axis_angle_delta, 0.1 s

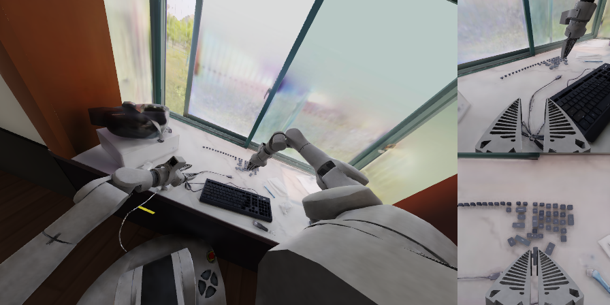R 491 -587 76, 28 -10 -95, -52 -85 -7, 11. L 499 -184 113, 44 -78 -46, -89 -43 -12, 53. Base. Head -29 44. Camera 51 -3 653, 63 -51 -59, -40 -86 31

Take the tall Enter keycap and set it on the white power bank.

right position: 1.4 3.9 0.5; rotation: 0.08 -0.21 0.98 10.1; gripper: 0.7
left position: 0.6 -2.3 -0.3; rotation: -0.42 -0.65 -0.64 0.9; gripper: 5.5
base: 0.0 0.0 0.0
